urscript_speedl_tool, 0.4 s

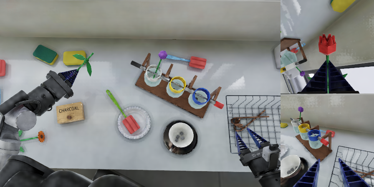R 377 786 74, -28 34 90, 95 0 30, 45. L -265 820 325, 49 44 75, -66 -38 65, 5. Camera 1002, 0 96 27, 100 0 0

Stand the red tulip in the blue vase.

speedl(in_tool([0.000, 0.000, 0.000, 0.00, 0.00, 0.00]), a=5) # right
rq_move(141) # right
speedl(in_tool([-0.200, -0.172, 0.089, 0.00, -0.66, 1.27]), a=5) # left
rq_move(255) # left
